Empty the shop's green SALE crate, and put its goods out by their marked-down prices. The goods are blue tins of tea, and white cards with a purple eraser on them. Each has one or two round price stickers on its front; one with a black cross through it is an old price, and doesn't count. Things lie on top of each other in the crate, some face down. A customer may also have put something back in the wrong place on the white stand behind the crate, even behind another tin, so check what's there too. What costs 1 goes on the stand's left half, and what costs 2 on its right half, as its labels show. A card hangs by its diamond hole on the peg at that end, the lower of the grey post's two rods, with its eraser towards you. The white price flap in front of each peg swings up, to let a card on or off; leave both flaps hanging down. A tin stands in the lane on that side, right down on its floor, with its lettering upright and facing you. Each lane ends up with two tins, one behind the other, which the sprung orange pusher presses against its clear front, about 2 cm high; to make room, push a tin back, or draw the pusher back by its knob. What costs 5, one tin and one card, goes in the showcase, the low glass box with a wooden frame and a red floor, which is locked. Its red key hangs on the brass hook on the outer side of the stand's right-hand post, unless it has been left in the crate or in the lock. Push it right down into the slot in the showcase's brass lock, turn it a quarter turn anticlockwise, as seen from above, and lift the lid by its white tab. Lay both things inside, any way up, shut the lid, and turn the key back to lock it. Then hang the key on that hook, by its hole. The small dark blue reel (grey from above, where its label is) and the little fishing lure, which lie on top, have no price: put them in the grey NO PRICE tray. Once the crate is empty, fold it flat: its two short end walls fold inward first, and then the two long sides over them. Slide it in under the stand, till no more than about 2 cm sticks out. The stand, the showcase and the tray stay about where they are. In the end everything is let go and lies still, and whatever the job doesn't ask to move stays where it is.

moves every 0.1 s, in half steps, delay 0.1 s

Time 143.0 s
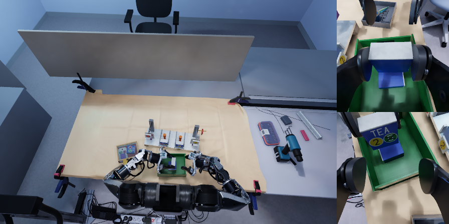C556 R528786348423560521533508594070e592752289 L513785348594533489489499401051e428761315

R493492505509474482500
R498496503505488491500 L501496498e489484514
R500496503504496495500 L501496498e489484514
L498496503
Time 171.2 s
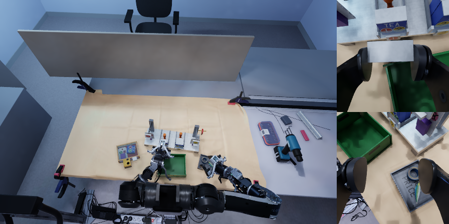C556 R558773346439553560571501571069e609712277 L494787373513568572598502480051e454775304

L512498533492494497490
L507496523
L503496510
hold
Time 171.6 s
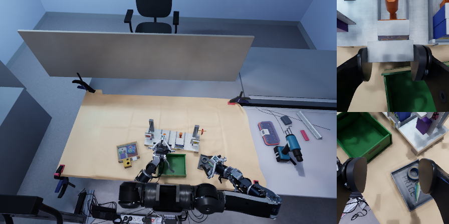C556 R559773346440553559571501571069e609712277 L495786378510572569599500486051e460774309

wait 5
L503498512502502501490
L504494524
L504494534
L506496538
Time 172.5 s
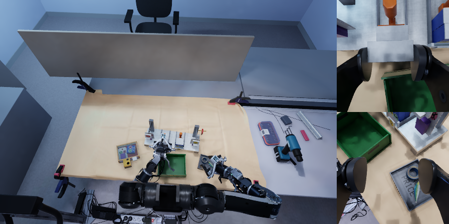C556 R559773346440553560571501571069e609712277 L496786380511572569599500484051e461774311

L507502536
L506502541
L502506530
L501510518
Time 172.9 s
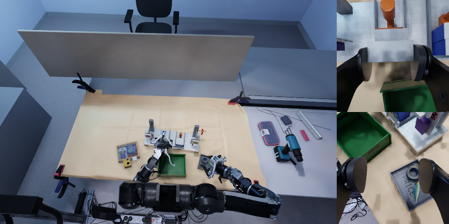C556 R559773346440553560571501571069e609712277 L497788386512572568599499484051e463772315

L500516510
L498518506
L499512502
L497504500
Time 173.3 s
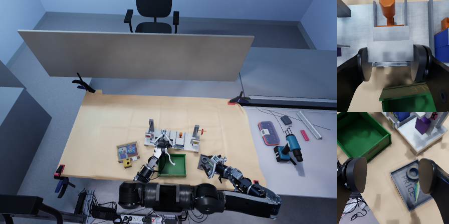C556 R559773346440553560571501571069e609712277 L497790388512572569599499484051e463772315

hold
hold
L496504502
L493508502
L494514501
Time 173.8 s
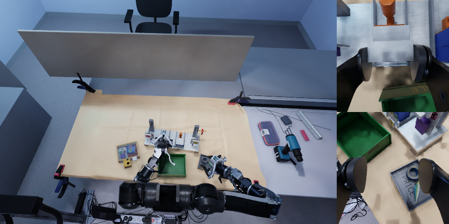C556 R559773346440553560571501571069e609712277 L497791388512572569599499484051e463772314

L496520499
L495528496
L495532493
L498522493
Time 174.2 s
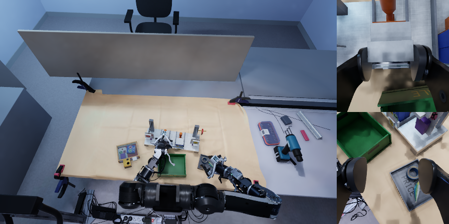C556 R559773346440553560571501571069e609712277 L497794389512571570599499484051e463773313

L498510496
L497506498
L497506498
L497506498
L496504499
L497504498
L498504499
L498504499
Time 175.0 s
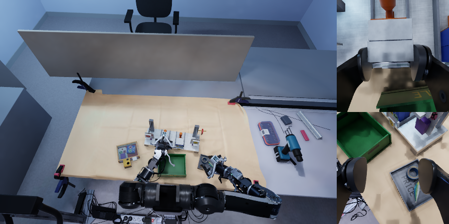C556 R559773346440553560571501571069e609712277 L497795388512570570599499484051e463773312

L498504499
L498504499
L498504499
L497504498
L497504498
hold
L498502499500500500516
L498502499500500500516
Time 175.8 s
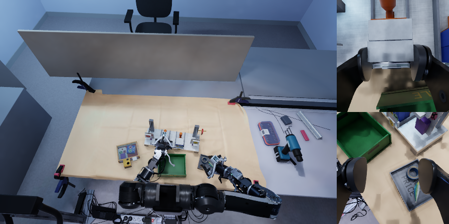C556 R559773346440553560571501571069e609712277 L497795388512570570599499484053e463773312

L500498500500500500510
L505492504
L506492502
L504494501
L504496501
L502488497
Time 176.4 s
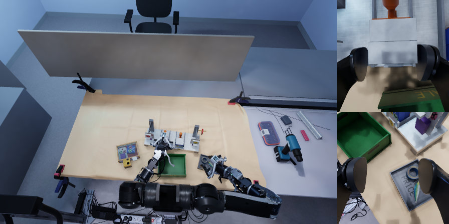C556 R559773346440553560571501571069e609712277 L496797388511571570599500484065e462773311

L499478492
L498458483
L497446475
L498452480
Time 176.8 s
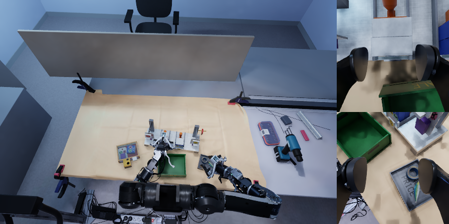C556 R559773346440553560571501571069e609712277 L496791385511572569599499484065e462773312

L497466488
L497484495
L500492500
hold
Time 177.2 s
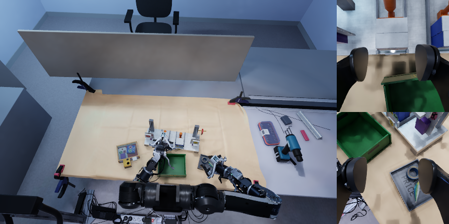C556 R559773346440553560571501571069e609712277 L496786382512571569599499484065e462773312

hold
R500500500500500500460 L498500493500508500460
R500500500500500500460 L496504486500518500460
R500500500500500500460 L485512468498538503460
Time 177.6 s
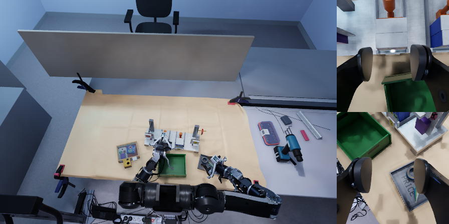C556 R559773346440553560571501571046e609712277 L496785382515571569598499480042e459773312

R500500500500500500472 L477518448495552506477
R489510501498492496485 L463524434495562509489
R478520503496486492500 L458526428494572511500
R449538513493472487500 L453530424493574512500e375456480
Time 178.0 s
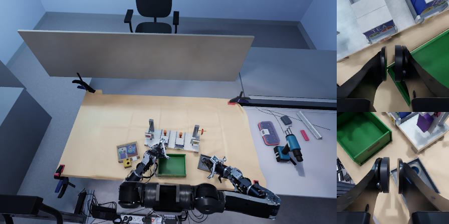C556 R558775346440556557569499573009e608716278 L495788371540573555581500441008e444771308

R427558518488458480500 L451528427494574511500
R409560534491452480500 L454526433494568511500
R402558542490450477500 L458524441494560511500
R419544538495460483500 L470526458495542509500
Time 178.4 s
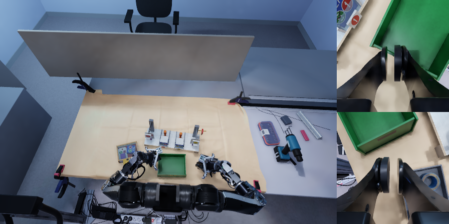C556 R547789346439574530545500589009e602737284 L489792356559577525539500408007e426763305

R437530531499470492500e467530583 L477524477498526506500
R468540518499484494500e483508550 L489536488499512502500
R490548513502494497500 L495550496
R486536504 L511542493
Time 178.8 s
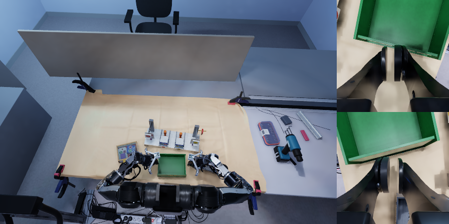C556 R538798351441579518529499596009e595746298 L485797353560579515524501403007e421760305

R474522497 L527524488e511506509
R457514494e490502525 L546512493e519510518
R445510495e487502533 L552508498
R446512500 L556514501
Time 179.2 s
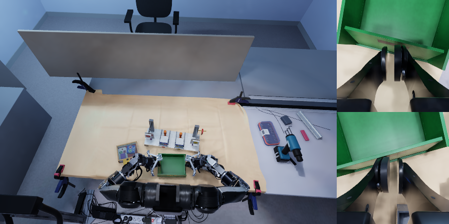C556 R534804351442580518530500595009e593748300 L490803351559580514524499403007e424762305

R445518505 L555522498
R456526501 L541528497
R470530499 L529528495
R484522498e492500517 L517520495
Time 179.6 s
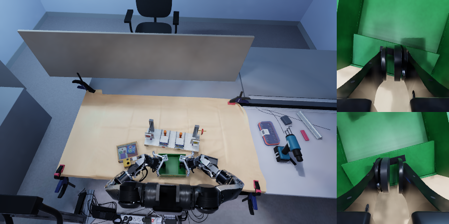C556 R525807352441579519529499596009e589751304 L497807352559579515524500403007e430766306

R491514495e500492516 L511512493
R500506497 L507506495
R503504500 L504506495
L502506494
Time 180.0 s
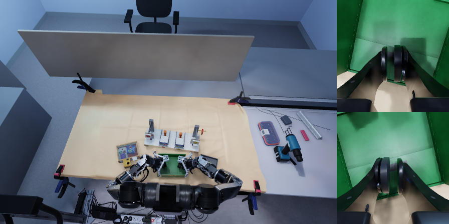C556 R523809351439577518528500596009e588752306 L499809352560579515524500403007e432767306

L502504494
L502504494
L502504494
L501504496
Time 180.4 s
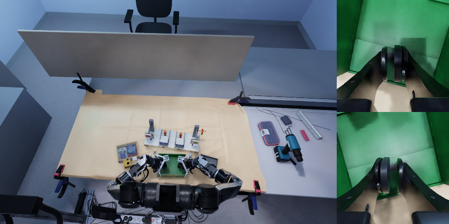C556 R523809351439577518528500596009e588752306 L499809352560578515524500403007e432767306

L501504496
L500504497
L500504497
L498504496
L498502496
L500502497
L500502497
L498502499
L497502498
hold
R502484501 L498488499499500502540
R502468501 L498476499499500502540
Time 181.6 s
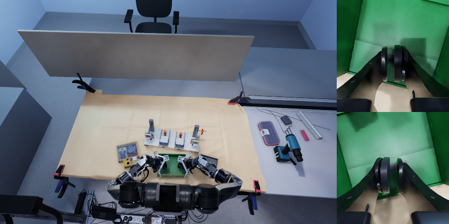C556 R523809351440578518528500596008e588751306 L500809351561578513523499403014e432767306

R499442479 L499446517504506501538
R490420461 L504418537507512495519
R490422433501496506500 L507410559511520493507
R493434415 L506420569511524496500
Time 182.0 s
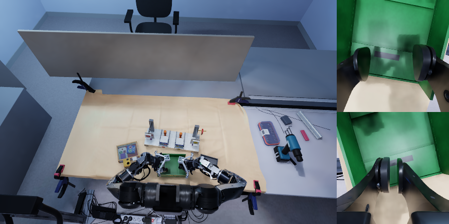C556 R524800346442580518529499596008e592747303 L500802350560580505515495401059e432765311

R493466410 L505450573511524496500
R492490414 L507474572511522496500e504458572
R492510443 L509494550505512497500e499466550
R492520465 L504500534507504498500
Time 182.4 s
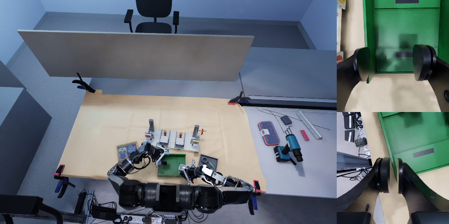C556 R524796333443580519530498596008e597744296 L500797359560580496498496400059e432760322

R491510485 L503496522507500498500
R490498490 L504492514
R488492493 L510484510504498495500
R489492494 L508484509504498495500
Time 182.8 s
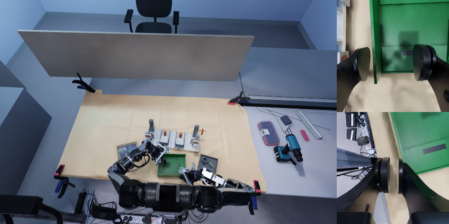C556 R525798330443580518529499596008e597744294 L499799361559581496497498400059e432758325

R489490494 L508484509503500492500
R489490494 L510484510503500492500
R492494497 L504488511
R494496498 L501490508
R496496499 L502492507
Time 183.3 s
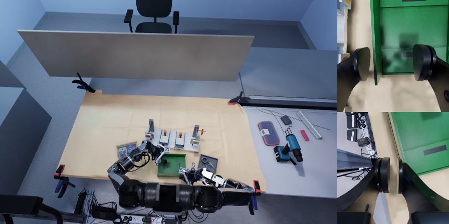C556 R524798330442579518529500596008e597744294 L500798361560580496497498400059e432758325

R498498499 L502494504
R498498499 L500496503
hold
hold
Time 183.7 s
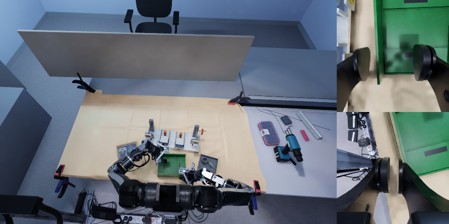C556 R524798330441579518529500596008e597745294 L500798362561580497497499400059e432758325

R500514500501502498500 L500512500
R500528500 L500522500
R498528509 L498530493
R500524516 L500532484e489490501
R500512536 L501524467e477484500
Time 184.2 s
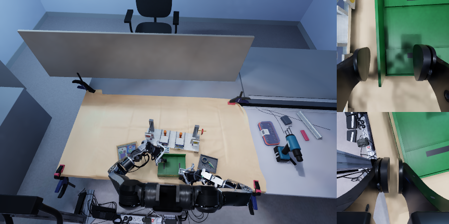C556 R523801330441579518529500596008e596746294 L501800362562578498497500400059e432759324

R500504551 L491516460
R501510560 L487518459
R501520560 L492530453
R502524545 L494538457e484498485
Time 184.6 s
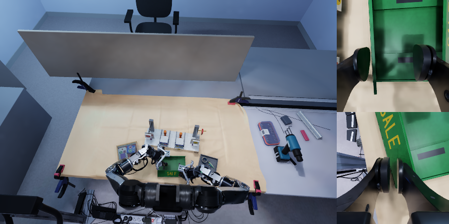C556 R523805336441579516528502596008e594748298 L501803357562578499497501400059e429757323

R499522533 L493536467e487494494
R501514518 L491524483
R500508513 L492514497
R501506508 L494510498
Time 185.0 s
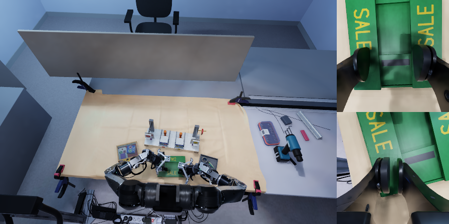C556 R523808341440578517529501596008e591750300 L502807351562578497496499400059e428758321

R504504508 L494510498
R505504507 L494508498
R505504507 L494508498
R505502507 L494506498
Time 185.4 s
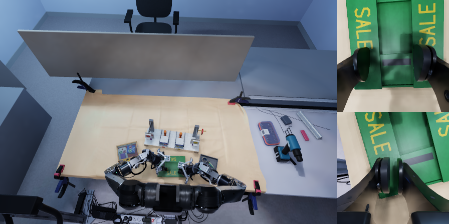C556 R523808342440578518529501596008e591750300 L501807352562578497496500400059e428758321

R505504507 L495506496
R506504505 L495506496
R505502504 L497504498
R505502504 L497504498
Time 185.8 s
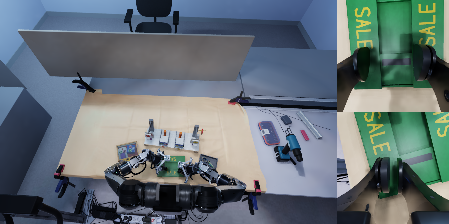C556 R522808342440578518529500596008e591750300 L501808352562578497496500400059e428757321

R503502502 L497504498
R504502501 L497502498
L497502498
L497502498
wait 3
L498490499500498500460
L498478499500498500460
R500488500 L500470487502488494464
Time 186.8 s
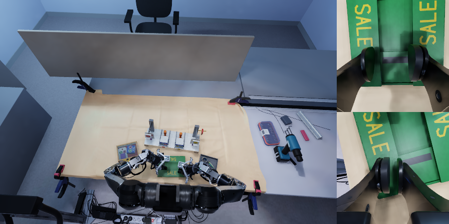C556 R523808342440578518529500596008e591750300 L500807351561580498497499400036e427757320

R500474500500502500500 L505464478506476487483
R501464486504516508500 L499464453507460482494
R497460475508528516500 L491464437507448478500
R498464445510546523500 L488476419506444474500
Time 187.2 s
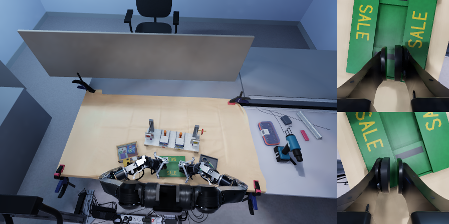C556 R525805343444579527539496592008e593749297 L499802346564575516520503402008e421757311

R501466429514560527500 L486490412506442474500
R500490416512560530500 L489508412503446477500
R499512418510558529500 L493518415500452477500
R497526436505544522500 L497522439499464482500
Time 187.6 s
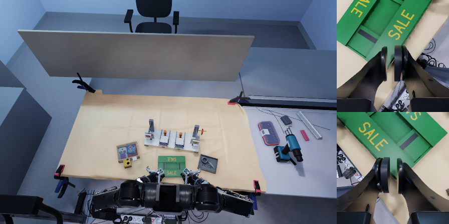C556 R528801334452564560575493566008e595748280 L495801333562563548558504419008e416758289

R487528452502530520500 L501524460498474486500
R489522488502518514500e467522455 L503522492502484491500
R487520507500506510500e472522478 L507520513502494494500
R488506511504502508500 L507506521504496495500
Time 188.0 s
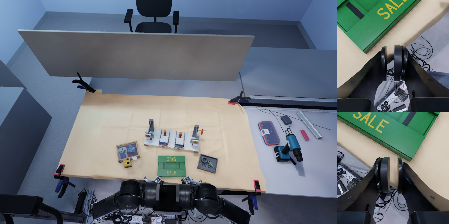C556 R529807328461560570586498550008e590752268 L494807325558560555570500428008e417758279

R488494506504500508500 L508494519505496497500
R487490500502498507500 L508486519505498497500
R487488500502498507500 L508488516504498495500
R487488500502498507500 L505488517507498495500
